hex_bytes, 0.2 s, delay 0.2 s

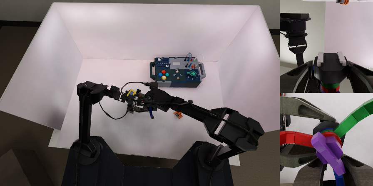R 56 755 244, 1 100 -1, 99 -1 -16, 17. L 49 782 278, 95 1 -31, 31 2 95, 52. Camera 922, -1 91 42, 100 1 0

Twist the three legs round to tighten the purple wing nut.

8067D580280B7FD962FFF7FA8057FE8008008006A9
